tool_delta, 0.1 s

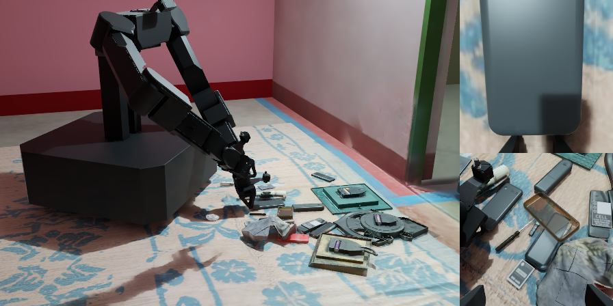R 57 648 1591, 54 64 55, 72 0 -70, 63. L 77 869 1792, 25 97 5, 20 0 -98, 21. Camera 883, 0 34 94, 100 0 0

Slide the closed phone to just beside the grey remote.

R500500500500500500501 L519501500500505500501
